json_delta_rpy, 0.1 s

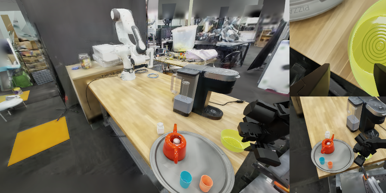R 269 132 84, 30 0 -95, 69 -68 22, 35. Camera 154 648 528, 79 -36 -50, -43 -90 -4

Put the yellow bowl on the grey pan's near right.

{"arm": {"position": {"x": -0.5, "y": 0.3, "z": 0.3}, "rotation": {"roll": 0.6, "pitch": 0.0, "yaw": -0.1}, "grip": 0.42}}
